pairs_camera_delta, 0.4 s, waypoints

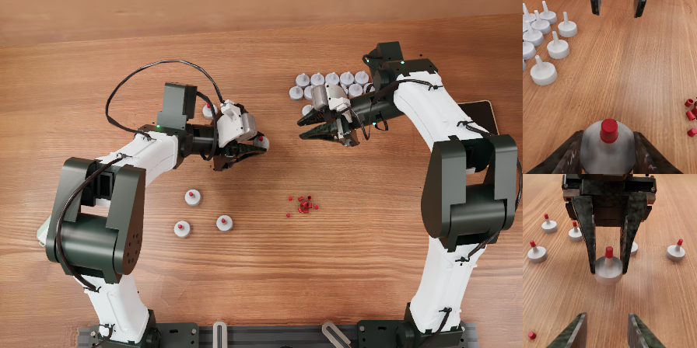R 83 -86 853, -89 25 38, -12 -93 34, 27. L -5 -60 893, 89 3 45, 15 92 -36, 32. Camera 911, -3 -32 -95

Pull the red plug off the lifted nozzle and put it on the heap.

R: position x=+0 y=+0 z=+0 grip=-1 | L: position x=+29 y=-3 z=-5 rotation rx=+1.0 ry=+0.0 rz=+1.4 grip=-12
